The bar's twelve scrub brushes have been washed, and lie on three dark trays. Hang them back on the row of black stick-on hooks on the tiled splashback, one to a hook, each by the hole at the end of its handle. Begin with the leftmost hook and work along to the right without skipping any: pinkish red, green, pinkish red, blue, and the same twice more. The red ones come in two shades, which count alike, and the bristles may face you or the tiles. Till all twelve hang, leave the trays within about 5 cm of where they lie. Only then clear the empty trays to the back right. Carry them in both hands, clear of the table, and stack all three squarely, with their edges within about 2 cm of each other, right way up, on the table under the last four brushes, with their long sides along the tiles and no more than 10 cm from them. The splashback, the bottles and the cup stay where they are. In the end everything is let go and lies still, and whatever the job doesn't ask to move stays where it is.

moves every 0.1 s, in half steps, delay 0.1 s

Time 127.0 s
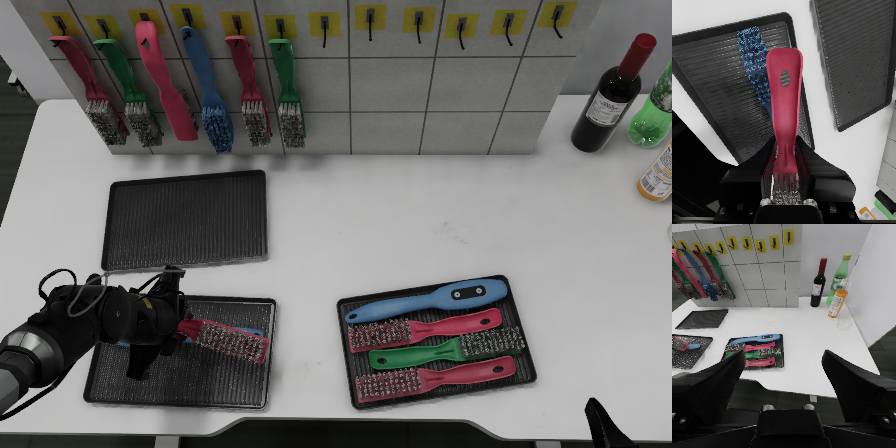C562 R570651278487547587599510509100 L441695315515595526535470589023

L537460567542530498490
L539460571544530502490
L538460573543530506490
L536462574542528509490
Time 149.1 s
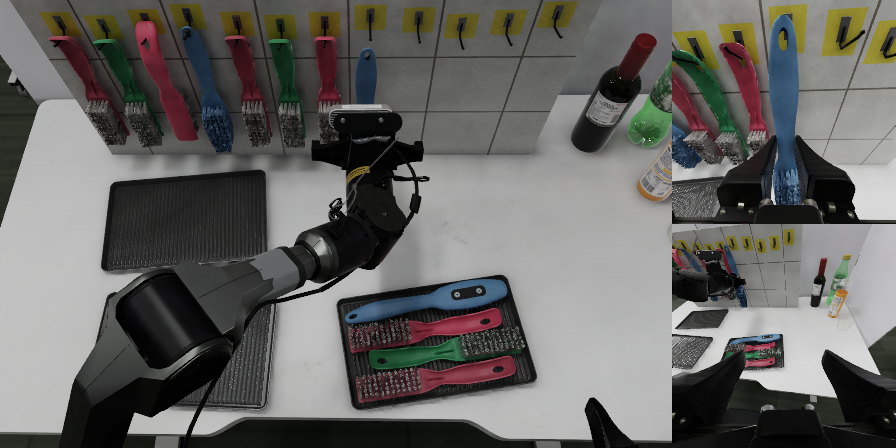C562 R570651278487547587599510509100 L506665379499530595600506499022

L504470511504502494490
L504468509504502494490
L506468509504504494490
L506468509504504494490
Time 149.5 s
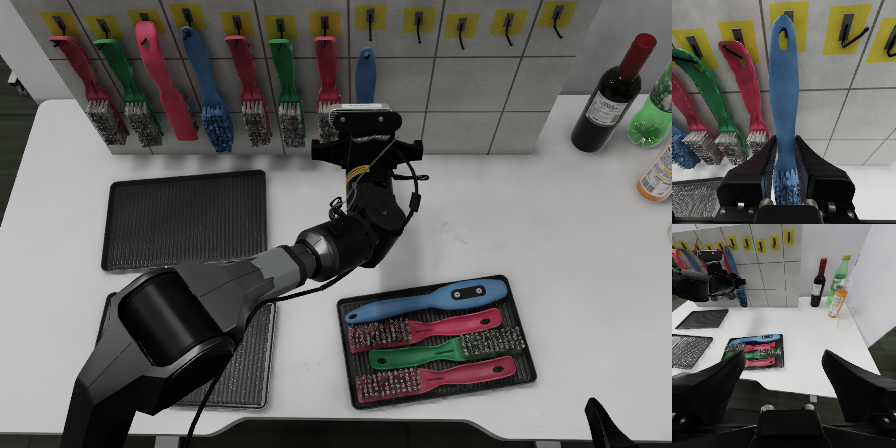C562 R570651278487547587599510509100 L505665380499530595600506499022

L506468509504502494490
L502470506504502494490
L501476504
L500484500
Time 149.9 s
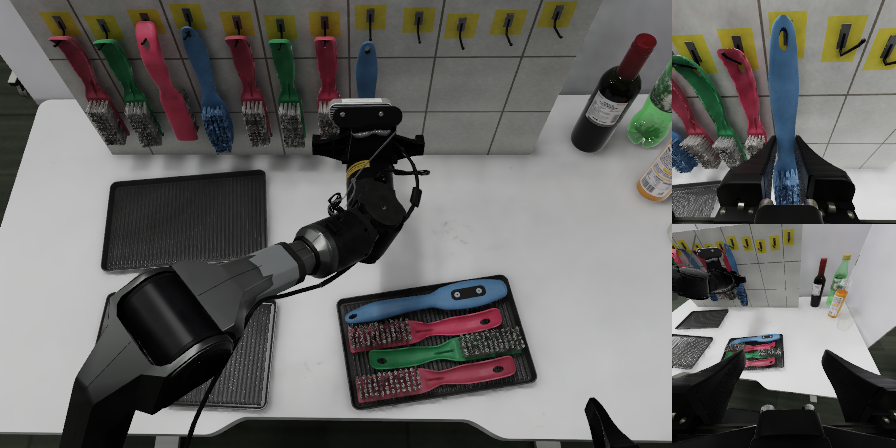C562 R570651278487547587599510509100 L506663381500530595600504498022

L500488500
L500492500
L500496500
hold
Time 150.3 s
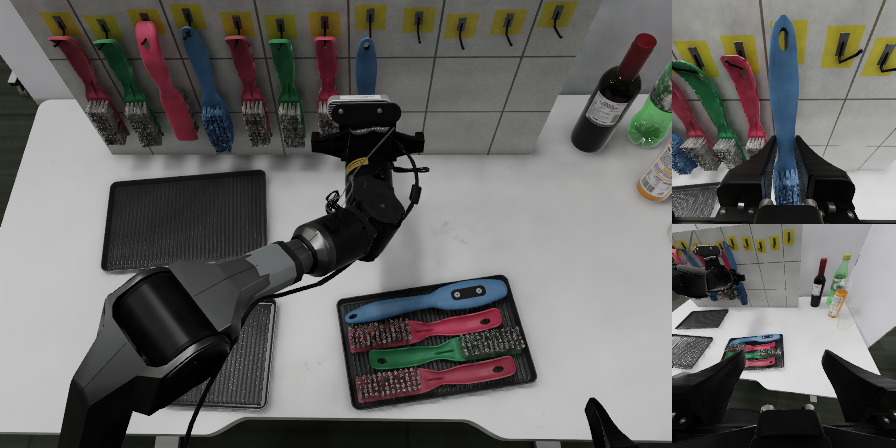C562 R570651278487547587599510509100 L506662381501529596600504498022

hold
L504500505
L506500510502500499490
L508500514503498497490
L506508510
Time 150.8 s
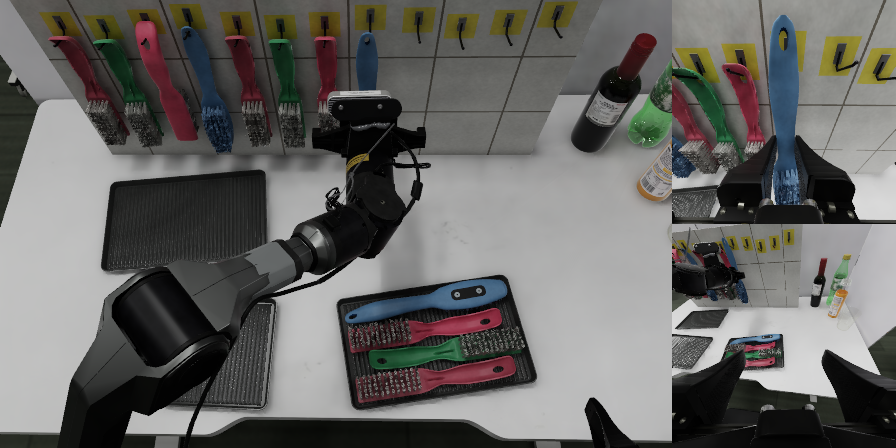C562 R570651278487547587599510509100 L507660382501528596600502498022

L504518509
L502522510
L501520508
L500520506
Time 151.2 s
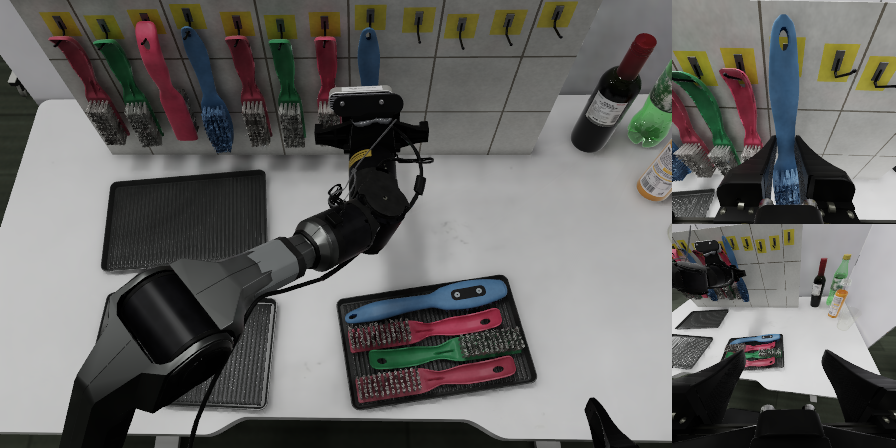C562 R570651278487547587599510509100 L508659383501527596600500498022

L498520505
L498520505
L498520505
L498518505
L497514503
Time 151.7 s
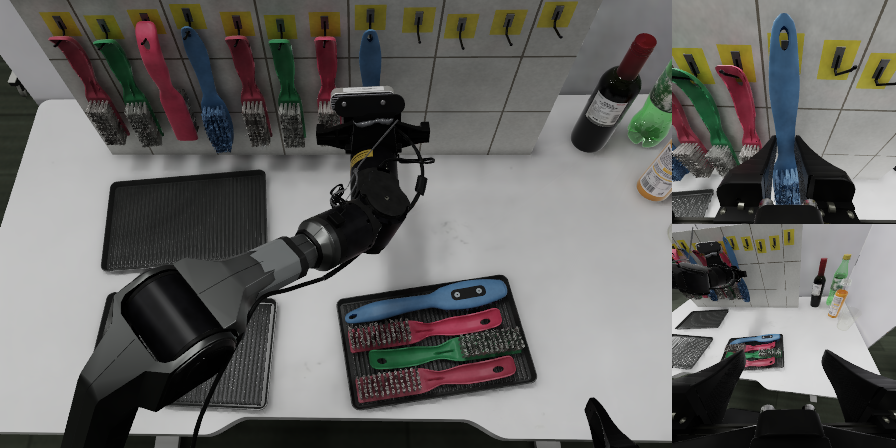C562 R570651278487547587599510509100 L508660384501527596600501499022

L500506500
hold
L501496497
L501496497
L501496497
L501496497
hold
L501498504
L502500510501498497490
L503500512
